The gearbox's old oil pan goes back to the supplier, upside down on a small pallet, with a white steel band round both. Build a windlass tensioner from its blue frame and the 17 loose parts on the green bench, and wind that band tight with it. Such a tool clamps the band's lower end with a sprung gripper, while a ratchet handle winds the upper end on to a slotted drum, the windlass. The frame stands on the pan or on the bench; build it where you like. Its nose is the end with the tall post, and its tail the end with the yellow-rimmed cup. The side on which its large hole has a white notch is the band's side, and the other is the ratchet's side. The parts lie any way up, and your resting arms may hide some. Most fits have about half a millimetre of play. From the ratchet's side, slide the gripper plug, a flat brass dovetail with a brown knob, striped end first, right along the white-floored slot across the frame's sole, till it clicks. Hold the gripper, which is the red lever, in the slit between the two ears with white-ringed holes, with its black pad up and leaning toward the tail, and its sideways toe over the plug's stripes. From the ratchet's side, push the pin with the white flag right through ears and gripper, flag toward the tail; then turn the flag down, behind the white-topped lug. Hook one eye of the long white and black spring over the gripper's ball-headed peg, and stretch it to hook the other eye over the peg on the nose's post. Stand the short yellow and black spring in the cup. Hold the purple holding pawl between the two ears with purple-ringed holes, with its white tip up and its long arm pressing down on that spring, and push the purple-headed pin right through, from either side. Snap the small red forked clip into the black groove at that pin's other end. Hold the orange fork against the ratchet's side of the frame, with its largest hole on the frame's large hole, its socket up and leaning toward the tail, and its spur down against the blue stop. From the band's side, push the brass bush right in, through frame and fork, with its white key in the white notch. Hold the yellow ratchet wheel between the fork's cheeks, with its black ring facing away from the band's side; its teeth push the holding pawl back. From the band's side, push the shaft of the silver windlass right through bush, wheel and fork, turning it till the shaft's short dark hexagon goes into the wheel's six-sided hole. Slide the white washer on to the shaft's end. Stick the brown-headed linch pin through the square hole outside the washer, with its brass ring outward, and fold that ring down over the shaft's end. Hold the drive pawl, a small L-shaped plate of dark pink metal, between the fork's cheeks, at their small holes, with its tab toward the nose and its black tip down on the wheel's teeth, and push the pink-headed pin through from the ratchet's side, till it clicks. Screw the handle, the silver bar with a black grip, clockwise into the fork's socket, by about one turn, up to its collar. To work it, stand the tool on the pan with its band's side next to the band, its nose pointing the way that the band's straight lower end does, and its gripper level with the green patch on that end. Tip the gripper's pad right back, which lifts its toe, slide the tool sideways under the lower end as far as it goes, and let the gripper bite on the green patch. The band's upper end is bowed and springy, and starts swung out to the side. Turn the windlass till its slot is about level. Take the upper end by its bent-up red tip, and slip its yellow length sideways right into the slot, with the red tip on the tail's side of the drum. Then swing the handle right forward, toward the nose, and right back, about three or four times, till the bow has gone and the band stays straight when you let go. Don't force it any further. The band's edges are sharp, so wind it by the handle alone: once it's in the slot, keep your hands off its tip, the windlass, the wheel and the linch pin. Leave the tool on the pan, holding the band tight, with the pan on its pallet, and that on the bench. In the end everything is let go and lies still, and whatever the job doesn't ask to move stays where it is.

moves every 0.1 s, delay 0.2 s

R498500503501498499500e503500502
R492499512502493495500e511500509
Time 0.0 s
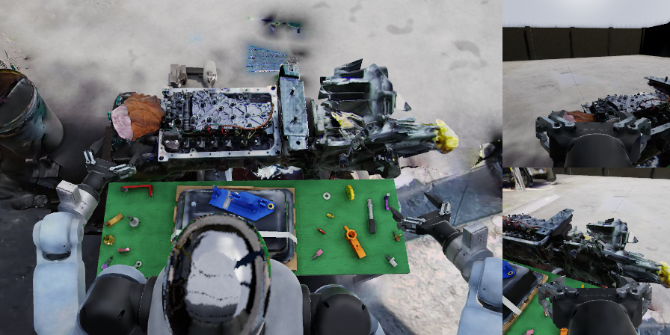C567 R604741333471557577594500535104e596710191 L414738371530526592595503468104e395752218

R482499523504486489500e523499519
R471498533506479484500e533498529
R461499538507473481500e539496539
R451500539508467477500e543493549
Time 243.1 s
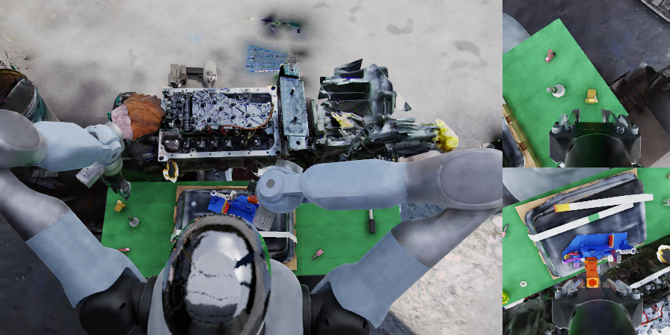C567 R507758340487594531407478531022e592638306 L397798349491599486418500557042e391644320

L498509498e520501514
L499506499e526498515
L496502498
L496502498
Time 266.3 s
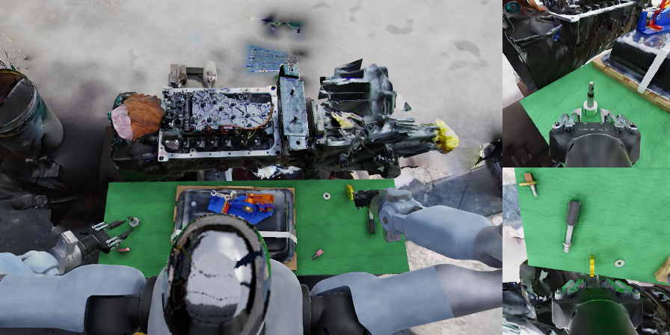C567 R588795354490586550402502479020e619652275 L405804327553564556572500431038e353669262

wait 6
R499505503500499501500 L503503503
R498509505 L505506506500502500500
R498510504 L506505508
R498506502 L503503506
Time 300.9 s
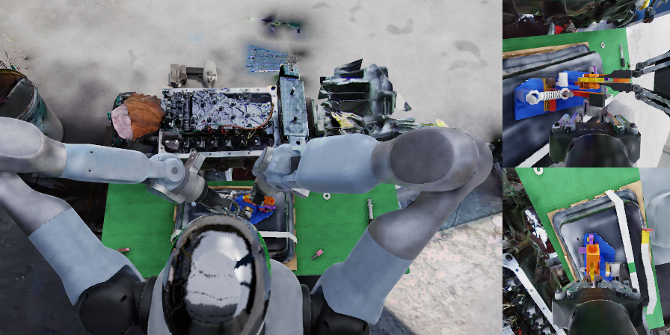C567 R502770341475596509468501405008e574628309 L499775325567571479568430478030e384659324

L502500505
L502500505
L500500500
L500500500500500500490
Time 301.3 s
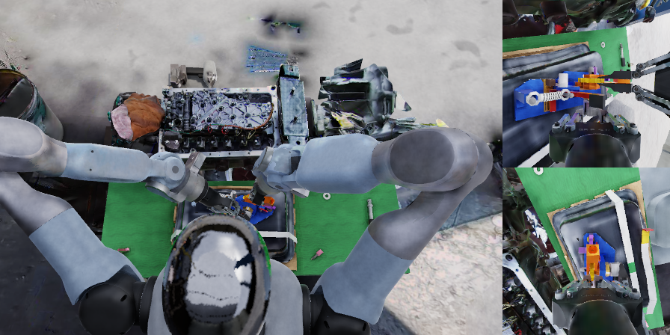C567 R502770341475596509468501405008e574628309 L499775325567571478568430478030e385659324

hold
hold
hold
hold
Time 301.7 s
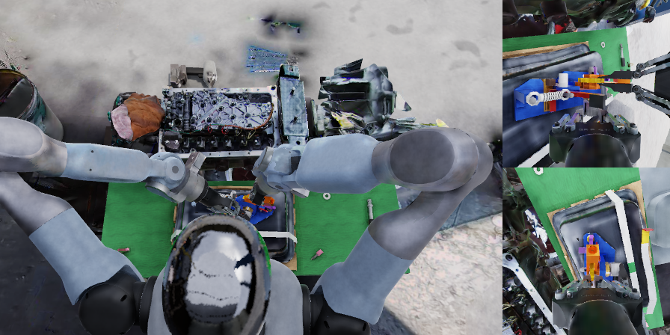C567 R502770341475596509468500405008e574628309 L499775325567571478568430478030e385659324

R500500500501500500514
hold
hold
R501499502500500500494
R501499502500500500492
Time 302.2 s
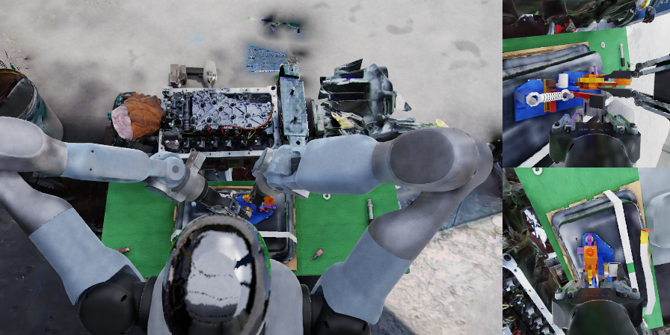C567 R502770340475596509468500405019e574628309 L499775325567571478568430478030e385659324

R501499503501500500493
R501499503
R500500502
hold
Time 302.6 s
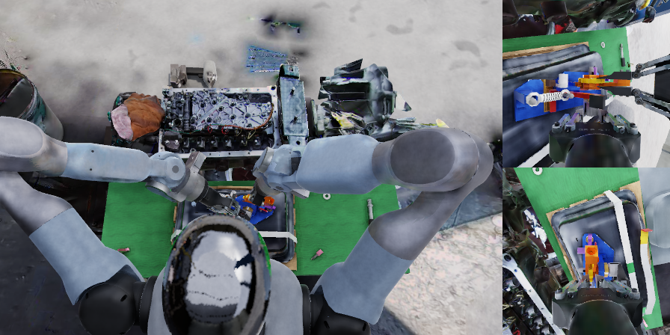C567 R502770340475596509468500405012e574628309 L499775325567571478568430478030e385659324

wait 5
L500500501
L501500502
L501500503
L501499502
L501499502
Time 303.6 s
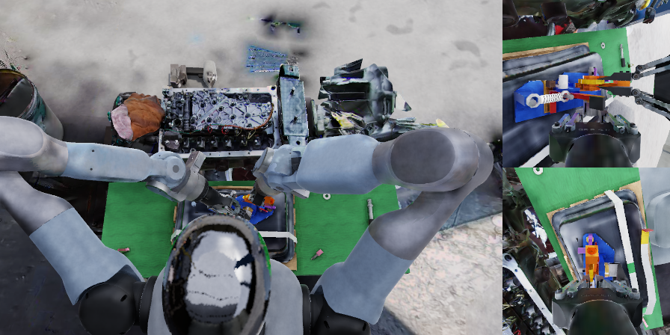C567 R502770340475596509468501405011e574628309 L499775326567571478568430478030e385659325

L501499503
L501499502501500502490
L501500501501500503490
L501500501502500504490
